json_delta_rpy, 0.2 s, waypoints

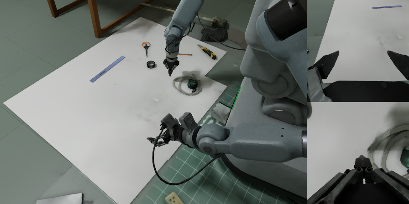R 447 -183 45, 0 0 -100, -97 -25 0, 0. L 299 342 228, 77 -20 -60, -25 -97 0, 101. Camera 56 864 1064, 29 -59 -75, -90 -44 0

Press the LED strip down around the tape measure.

{"right": {"position": {"x": -2.2, "y": -0.8, "z": -11.2}, "rotation": {"roll": 0.1, "pitch": 0.0, "yaw": 0.1}}}
